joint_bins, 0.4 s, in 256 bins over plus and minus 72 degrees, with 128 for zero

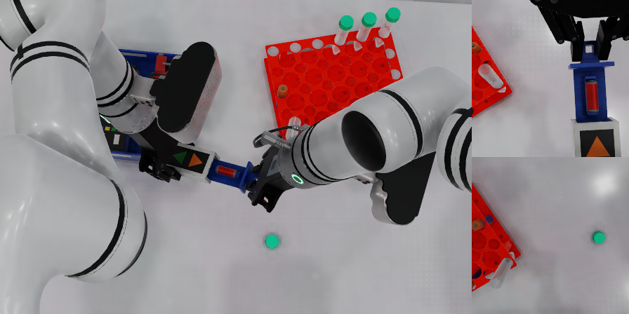R joints 121 76 -27 84 -7 27 -222, 345 3 204, 8 30 -95, -94 35 3, 16. L joints -110 -104 100 -46 104 82 -51, 383 106 173, -12 -26 -96, -93 37 2, 38. Camera 172 31 932, 27 0 -96, 0 -100 0

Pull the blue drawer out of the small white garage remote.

128 128 128 128 128 128 128 105 128 128 128 128 128 128 128 0
